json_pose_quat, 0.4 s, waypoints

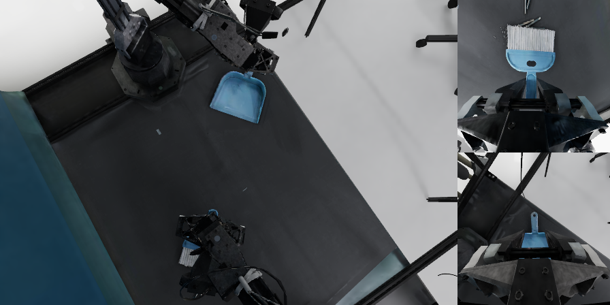R -243 -285 120, -38 -29 -88, -60 80 -1, 51. L 88 42 85, 11 -1 -99, 74 -66 9, 24. Camera 11 9 792, -10 -15 -98, -85 53 0
{"right": {"position": [-0.243, -0.285, 0.120], "rotation": [0.233, 0.305, -0.920, 0.081], "gripper": 0.051}, "left": {"position": [0.088, 0.042, 0.085], "rotation": [0.026, 0.910, 0.410, 0.051], "gripper": 0.024}}

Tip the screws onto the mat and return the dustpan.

{"right": {"gripper": 0.052}, "left": {"position": [0.104, 0.064, 0.074], "rotation": [0.025, 0.911, 0.411, 0.037], "gripper": 0.000}}
